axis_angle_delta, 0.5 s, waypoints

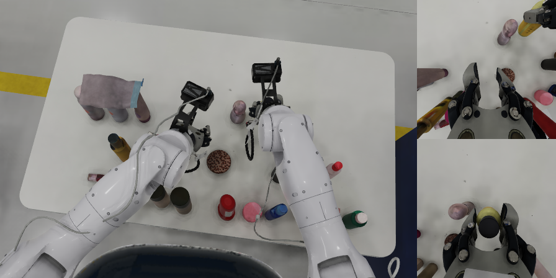R 614 -137 97, 57 6 -82, 10 -99 -1, 48. L 535 28 132, 58 -27 -77, -42 -91 1, 34. Camera 207 -14 1067, 30 2 -95, 6 -100 0

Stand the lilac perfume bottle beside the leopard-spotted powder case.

right position: 0.2 -0.2 0.6; rotation: -0.11 -0.88 -0.46 0.6; gripper: 0.3
left position: 0.0 0.0 0.0; rotation: 0.31 0.81 0.50 0.1; gripper: 3.5
